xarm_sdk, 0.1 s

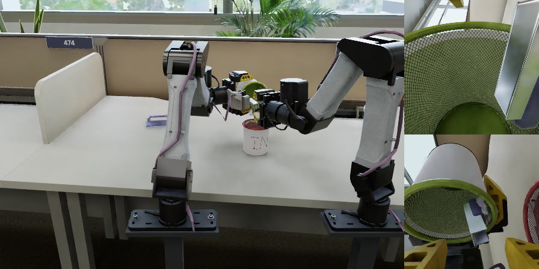R 377 -7 165, 89 43 -13, -11 -6 -99, 49. L 466 6 182, 32 -95 3, -6 -5 -100, 84. Camera -703 160 536, 92 0 -40, 0 -100 0
right.set_servo_cartesian([376.7, -6.6, 165.0, -97.2, -0.2, -64.4])
right.set_gripper_position(441)
left.set_servo_cartesian([466.1, 6.0, 182.0, -88.4, -4.0, -161.3])
left.set_gripper_position(753)

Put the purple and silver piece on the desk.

right.set_gripper_position(447)
left.set_servo_cartesian([456.1, 3.4, 183.0, -88.2, -3.5, -164.8])
left.set_gripper_position(700)
